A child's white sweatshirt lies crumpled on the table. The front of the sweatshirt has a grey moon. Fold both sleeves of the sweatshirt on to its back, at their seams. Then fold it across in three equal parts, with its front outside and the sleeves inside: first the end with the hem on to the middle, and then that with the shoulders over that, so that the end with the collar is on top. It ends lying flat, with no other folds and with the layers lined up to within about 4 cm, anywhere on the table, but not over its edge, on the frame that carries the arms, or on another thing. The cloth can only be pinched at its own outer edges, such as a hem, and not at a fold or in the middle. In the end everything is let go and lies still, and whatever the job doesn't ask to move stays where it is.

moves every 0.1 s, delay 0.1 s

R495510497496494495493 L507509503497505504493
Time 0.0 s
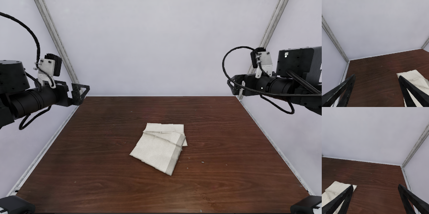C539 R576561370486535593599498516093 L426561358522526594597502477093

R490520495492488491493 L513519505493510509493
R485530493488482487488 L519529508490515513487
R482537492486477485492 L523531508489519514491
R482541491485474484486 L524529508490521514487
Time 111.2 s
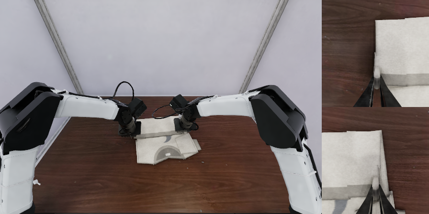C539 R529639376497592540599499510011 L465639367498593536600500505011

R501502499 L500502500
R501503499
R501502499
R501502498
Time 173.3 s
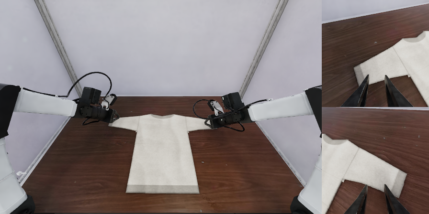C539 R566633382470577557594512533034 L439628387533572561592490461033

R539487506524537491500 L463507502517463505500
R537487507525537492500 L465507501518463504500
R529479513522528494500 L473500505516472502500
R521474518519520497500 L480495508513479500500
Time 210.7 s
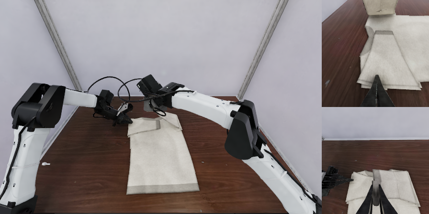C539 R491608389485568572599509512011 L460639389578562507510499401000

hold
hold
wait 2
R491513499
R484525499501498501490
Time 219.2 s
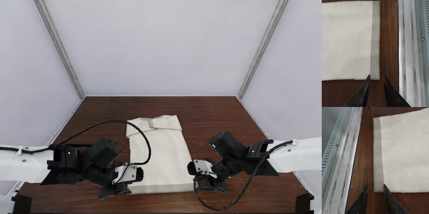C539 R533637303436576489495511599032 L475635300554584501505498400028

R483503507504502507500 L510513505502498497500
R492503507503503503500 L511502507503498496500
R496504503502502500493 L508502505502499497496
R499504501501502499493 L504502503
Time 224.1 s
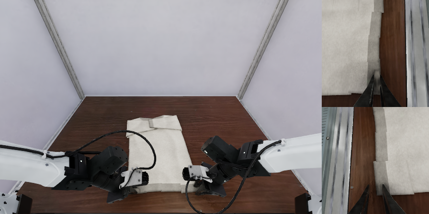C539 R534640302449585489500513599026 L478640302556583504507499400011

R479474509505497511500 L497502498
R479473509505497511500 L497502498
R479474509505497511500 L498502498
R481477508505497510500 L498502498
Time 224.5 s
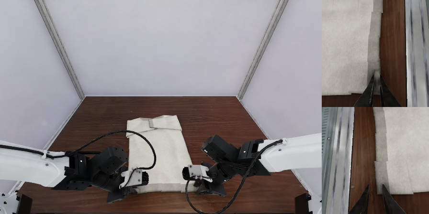C539 R533638303448585490499512599026 L478640302556583503507499400011

R486485505503498508500 L498501498
R492494501501498505500 L498501498
R495498500 L498501499
R497500500
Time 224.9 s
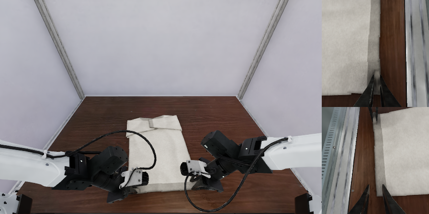C539 R529633304442581491496508600026 L478640301556583503507499400011

hold
L499501499
R501503500
R502503499
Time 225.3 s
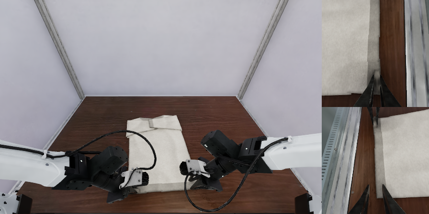C539 R528633304440580491495508600026 L478640301556583503506499400011

R502503499
R502503499
R502503499
R502503499
R502503499
R502502499
R502502499
R502502499
R498512501500499499500
R494522503500497499500
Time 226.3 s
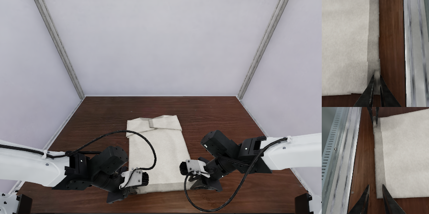C539 R528633304441580491495508600026 L479640301556583502506499400011

R493525503500497499500
R494520503501497501500
R494506503502498503500
R496504503503499502500
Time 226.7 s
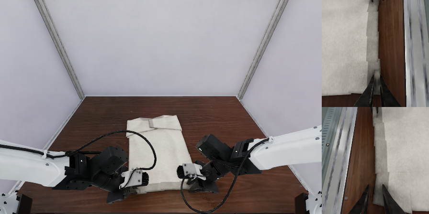C539 R527640304443581488494510599026 L479640301556583502506499400011

R499504501
R501504501
R502504500501500500492
R503505500501500500492
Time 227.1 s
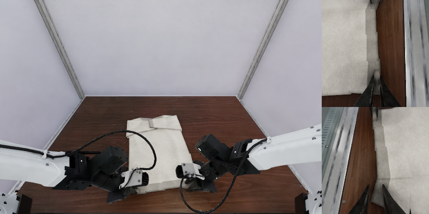C539 R526640305441580488493509599026 L479640301556583502506499400011

R503505500501500499490
R504505499500500499495
R504505499499500498492
R504505499499500498494
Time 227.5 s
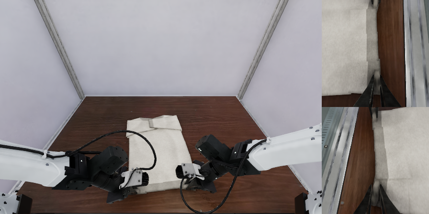C539 R526640305441580489492508599016 L479640301556583502506499400011

R504504499499500498485
R503504498499500498487
R503504498499500498489
R503504498499500498489
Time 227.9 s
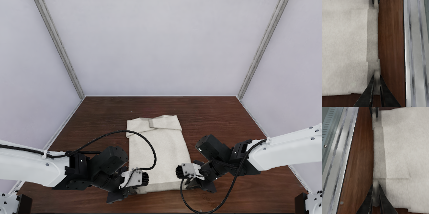C539 R526640305440580489492507599012 L479640301556583502506499400011

R504504498499501498489
R503504498
R503504498
R503504498
R503504498
R503504498
R503504498
R503504498
R503504498
R504504498
R504504498
R504488502497501498490 L498485504498499500490
R505472506496501498490 L496468508495499499490
R506456511494500497490 L495453513493499498490
R504440516494500499490 L497439519493499495490
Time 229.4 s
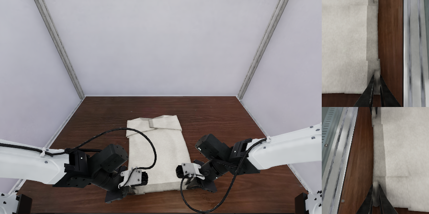C539 R527640305443581488493510599011 L476639301551586498507494400011

R497426524494499502490 L506425528493500490490
R495419527493498504490 L508419533493501488490
R496422531489497504490 L507423538490502488490
R498428532486497503490 L504428540489503489490
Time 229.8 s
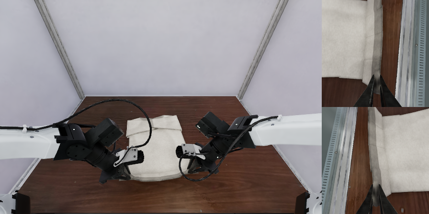C539 R527623315445582486495514599011 L473623309552585492513483402011

R499442532483496501490 L504439542486504490490
R500450531481496501490 L503448543485504490490
R499457532481496502490 L502457544486504490490
R499461533482496503490 L502463545487503489490
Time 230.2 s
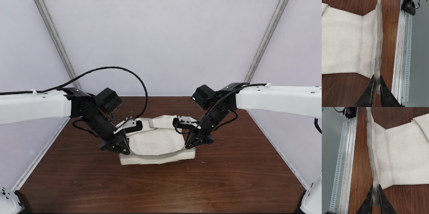C539 R525609331447581476496526596011 L472608324555581479515466407011

R499470533483497504490 L502472545488503489490
R498477531485497505490 L502480545489503489490
R498486528487498506490 L502490542491503489490
R498492527489500507490 L502497541492502490490
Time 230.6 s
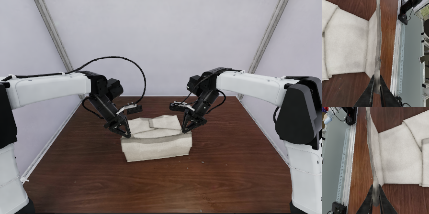C539 R523607346448578465495539592011 L471606339557574465514449415011

R497499525491501509490 L502504539493501490490
R496503526492502510490 L502508540495501490490
R495509527493503511490 L502515538496500490490
R493512528495504511490 L502520537497500490490
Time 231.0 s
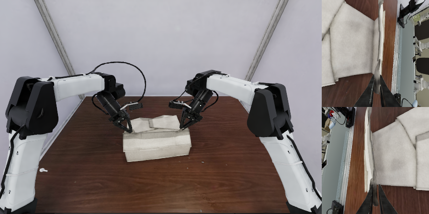C539 R523615356446573458495547588011 L469613350559567454513437424011

R494502518497503510490 L503509527500500490490
R495490509499502508490 L504497519504500491490
R494477504501501508490 L505484512507500491490
R492471503502501508490 L506478511509499491490
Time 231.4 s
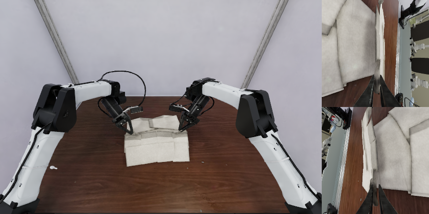C539 R523624361444570455497552585011 L468623355560561448512430430011

R493471503502501508490 L507479512509499492490
R494473501501501507490 L507480513510499492490
R495477501500501506490 L506481513510499493490
R497483500500501504490 L504483511509499494490
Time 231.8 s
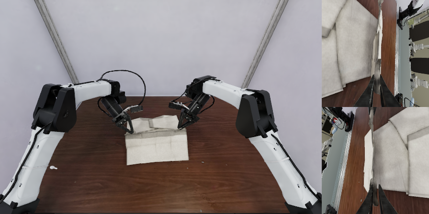C539 R522621362441568456495551586011 L469621356561560449510430429011

R499488500500501503490 L503486509507499495490
R501495500 L502491507505499497490
R501497500 L501497504503500499490
R501498500 L500503501
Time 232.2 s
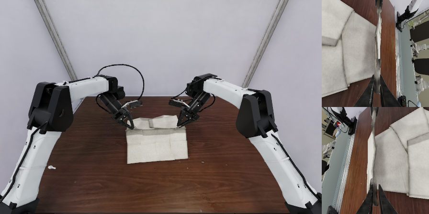C539 R521618362439565456494552585011 L470616358565561454508435425011

R501498499 L500504499
L500504499
L499504499
R500498500 L499504498
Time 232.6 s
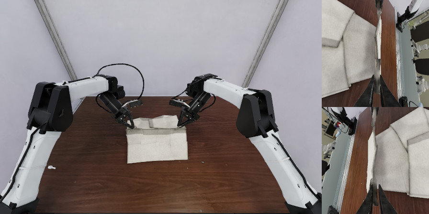C539 R521618362439565456494552585011 L470616359565561455507435424011

L499504498
L499503498
R499502502 L499503499
R499502501 L499503499
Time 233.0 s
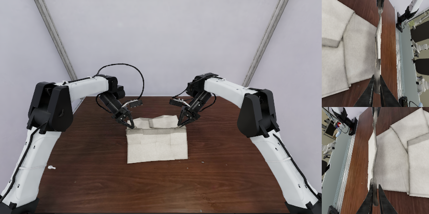C539 R522617362438565456494551586011 L470616359565561455507435424011

R500502501 L499503499
R500502501 L499503499
L499503499
L499503499
R499512506499501501490 L500513504497499500490
R498522512498503503490 L500524510496499500490
R496530516496505505490 L501531514495498500490
R496538519493507507490 L500535516494497500490
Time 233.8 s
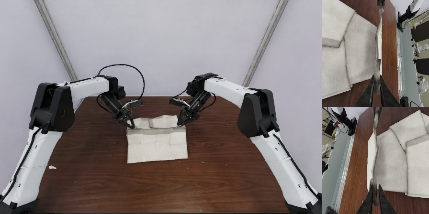C539 R521617363437565458493550587011 L470619360565561454507435424011

R497542518489508508490 L498530515494496499490
R497541516486509508490 L499523516496496498490
R497530511488508506518 L499513511497496498517
R496519507491506505518 L500507506497497498517
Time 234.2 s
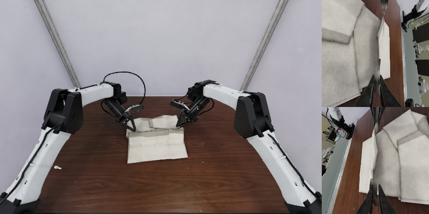C539 R521627368431559458496554584012 L470629365565560454509433426012

R495508504495503504534 L501502501497498498533
R496506501496502503519 L502502501497498498519
R497508501496502502512 L502502501497498498512
R497508501496502501500 L501502501497498498500
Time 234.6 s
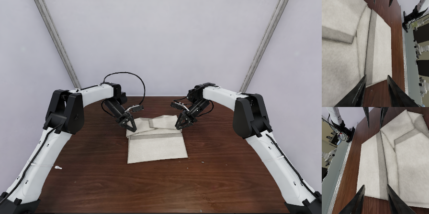C539 R520628369428556458496556583045 L469629365565560454510433426044

R498509500496501501500 L501502500496498498500
R499509499497501500500 L501502500496498498500
R500507500 L501502500497498498500
L500501499497498499500
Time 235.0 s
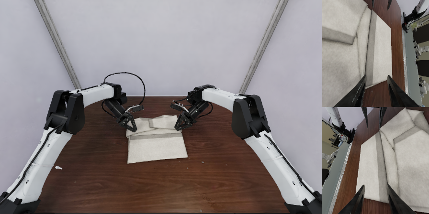C539 R520630369427554458497559581046 L470630366566559454509432427045

hold
hold
R501498499
hold
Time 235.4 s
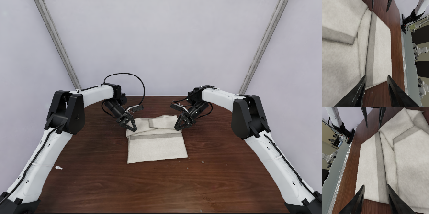C539 R519630369427554458497559581046 L470630366567558454509431428045

hold
R501498499
R500497500
R500496500
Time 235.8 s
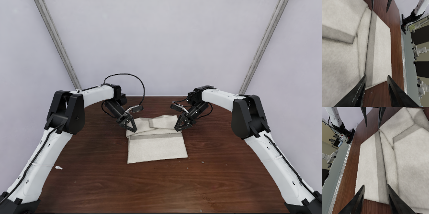C539 R520631369427554457497560580046 L470630365567557453510430429045

R500496500
R500496500
R500495501
R500495501
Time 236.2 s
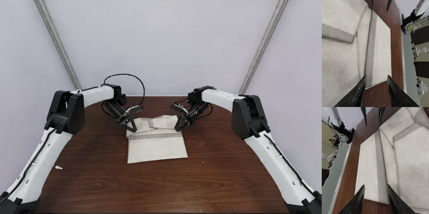C539 R520631369428554457497560580046 L470631365567557453510430429045

R500495501
R506486507506500501500 L494489507508502499500
R512477513510499503500 L487480514515503499500
R516473522517499503500 L482474522522504502500
R518473529522499502500 L479469529529506506500
R514479536528499502495 L480471536534507510494
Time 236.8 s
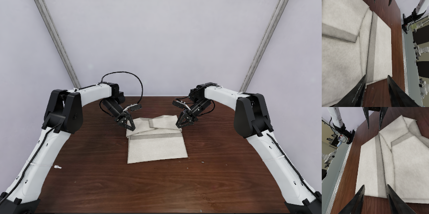C539 R522626372426555462497554584046 L467628368567561457511435425045

R509483542533499501495 L482476541537508512494
R503492548536499500493 L484486546538507514493
R501501552536500499500 L484493548538506515500
R499513555535501497494 L485500551537505517495
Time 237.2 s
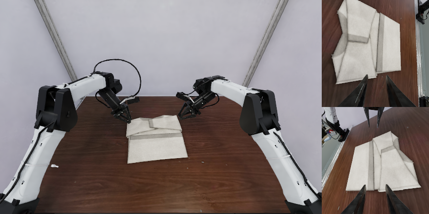C539 R524620382423559477495531595039 L462623376557577472513458410038

R499521557533502495500 L487504554536504518500
R499528554530503494495 L489510550532503519500
R500534549526503493500 L491514546528503519500
R501534537519502494500 L495509535522502514500
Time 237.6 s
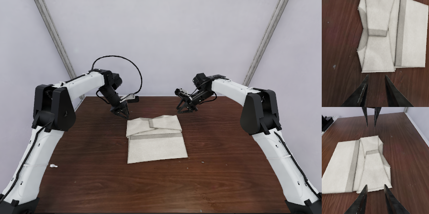C539 R523620395423563496497503600034 L456626387543590491516483403034

R502534524511502494500 L499505524515503510500
R502535514505501495500 L502502516511503506500
R503535509501501495500 L503500512508502504500
R502533506500501495500 L503499511508502503500
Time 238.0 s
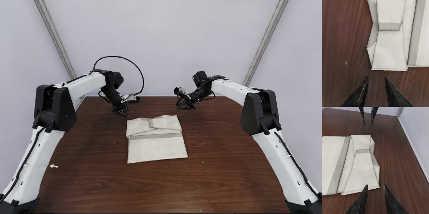C539 R522621401423564505498490599033 L454628392536593500517493402034

R502533506500501495500 L504499510507503503500
R502529504499500496500 L504499508506503502500
R501520502 L504498505504502501500
R500508501 L502498504503501500500
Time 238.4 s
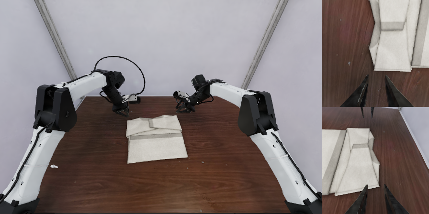C539 R523629402426567505498491600033 L455628393533594503515498401034

R499495502 L501498503
R498487502503500501500 L500498502
R498487502
R498489501 L500498500
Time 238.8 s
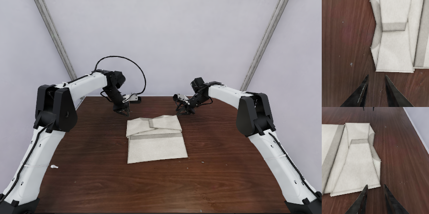C539 R523632403427568504498491600033 L455628394533594505514500401034

R499489501
R499489501
R499490501
R499490501
R499490501
R500491501
R500495500
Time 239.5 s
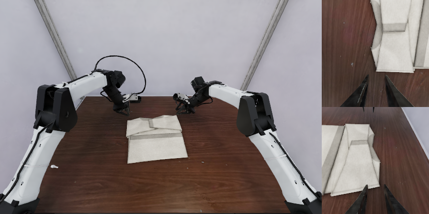C539 R523630403426568506498490599033 L456628395533594506514501401034

hold
R500504498
R501506498
R501506498
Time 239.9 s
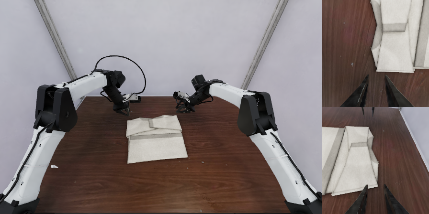C539 R523628403426567507498488599033 L456628395533594505514501401034

R501506498
R500506498
R500505498
R500504499
R501504499
R500503499
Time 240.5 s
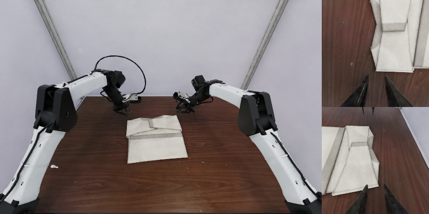C539 R523629403426567506498489599033 L455628394533594505514500401034

R500503499
hold
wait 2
R490515502 L504516500500500500495
R481529503 L508531500500500500495
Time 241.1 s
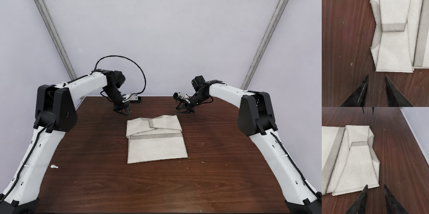C539 R523629403426567506498489599033 L456628394533594505514500401033

R482535504 L508539500
R484542502 L507540500
R492537501 L506529502
R498526503 L504521504
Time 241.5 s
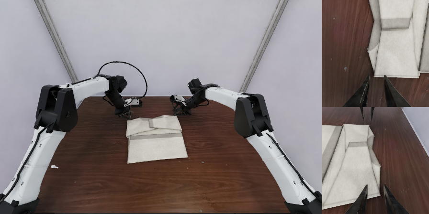C539 R518634403425566506498489599033 L457634394533594504513500401030

R501518503499501499494 L502518502
R501518502499501499494 L501517500
R502519500498501498490 L501517498498499501491
R502519500498500498494 L500518497498499501491
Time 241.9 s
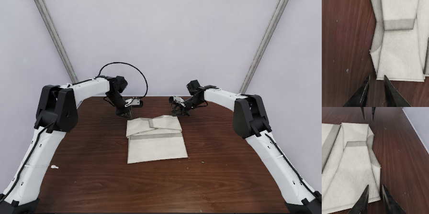C539 R517635404425566507498488599026 L457635395534594507513502401028

R502519499497500498490 L500517497497499501489
R502516499498500499494 L500514497498499501494
R501506500499500499490 L501507499499500501490
R502507499499500498493 L501500500500500500493
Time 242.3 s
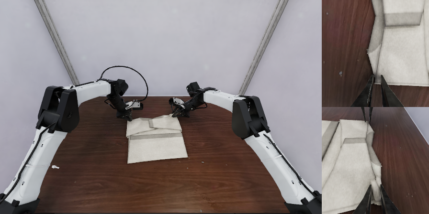C539 R518639404425566506498489599017 L457640395533594505514500401015

R501506499499500498484 L500499499500500500485
R502506499499500498486 L500499499500500500486
R502507498499500498489 L500499499500500500487
R502506498499500499490 L500499499500500501487
